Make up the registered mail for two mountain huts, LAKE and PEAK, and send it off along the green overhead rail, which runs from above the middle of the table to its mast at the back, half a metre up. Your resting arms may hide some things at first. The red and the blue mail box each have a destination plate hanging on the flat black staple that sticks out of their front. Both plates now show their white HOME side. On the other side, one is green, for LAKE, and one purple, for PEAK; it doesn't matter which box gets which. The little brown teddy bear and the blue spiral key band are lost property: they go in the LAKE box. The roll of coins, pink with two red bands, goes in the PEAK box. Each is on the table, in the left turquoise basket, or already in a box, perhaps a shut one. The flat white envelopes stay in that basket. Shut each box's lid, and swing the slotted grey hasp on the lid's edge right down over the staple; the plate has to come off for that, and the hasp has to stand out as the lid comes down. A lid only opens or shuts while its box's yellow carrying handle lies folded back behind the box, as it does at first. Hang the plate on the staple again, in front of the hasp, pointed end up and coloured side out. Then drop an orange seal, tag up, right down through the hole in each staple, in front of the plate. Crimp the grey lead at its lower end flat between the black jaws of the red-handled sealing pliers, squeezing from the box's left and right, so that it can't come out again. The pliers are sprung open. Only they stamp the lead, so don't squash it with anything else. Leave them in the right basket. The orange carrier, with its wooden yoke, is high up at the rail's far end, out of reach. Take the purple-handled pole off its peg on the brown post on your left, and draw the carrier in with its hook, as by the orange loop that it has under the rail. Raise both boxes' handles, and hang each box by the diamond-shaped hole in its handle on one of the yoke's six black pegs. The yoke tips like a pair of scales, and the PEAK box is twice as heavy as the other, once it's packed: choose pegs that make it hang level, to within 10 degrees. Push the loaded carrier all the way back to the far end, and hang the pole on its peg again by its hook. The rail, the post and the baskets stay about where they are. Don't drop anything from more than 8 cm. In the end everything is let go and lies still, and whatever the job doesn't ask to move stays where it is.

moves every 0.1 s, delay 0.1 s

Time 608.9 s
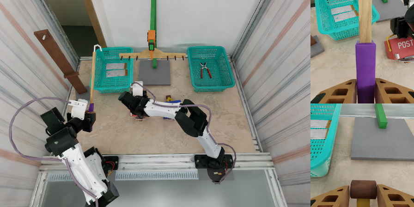C561 R474708386503541591600492500027 L426671335520559578597501475016

R499449473517500506490
R502451472516500506490
R500452474514499505490
R499445476516499505490
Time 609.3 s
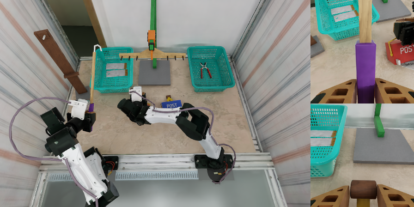C561 R473705381503531595600493499027 L426671335520559578597501475016

R499438478518499505490
R500441482516500506490
R501444487512500506490
R504448491509501508490
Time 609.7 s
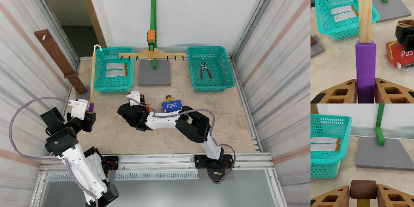C561 R472702377501522598599490502027 L426671335520559578597501475016

R505451493507502509490
R506453493506502509490
R506454493506502509490
R505457493506501508490
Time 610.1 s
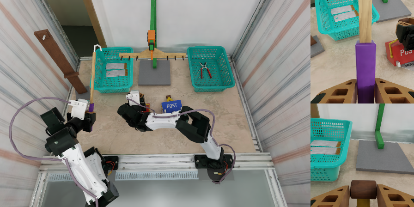C561 R472697377501519598600491500027 L426671335520559578597501475016

R504464494504501507490
R503476496503500505490
R501487499501500504490
R500494500
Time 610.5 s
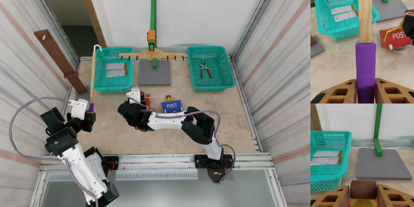C561 R473690376501516599600495499027 L426671335520559578597501475016

R499497500
R499498500
R499498500
R499498500
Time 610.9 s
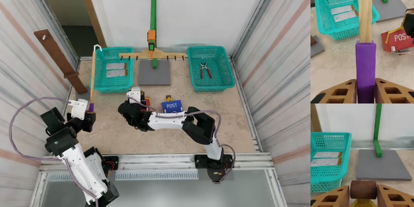C561 R473690376501516599600496499027 L426671335520559578597501475016

R499498500
hold
hold
hold
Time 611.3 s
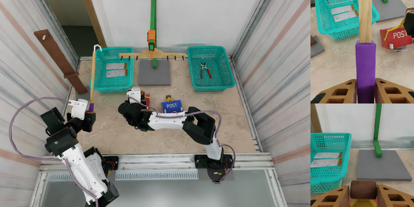C561 R473689376501516599600497499027 L426671335520559578597501475016

hold
hold
hold
hold
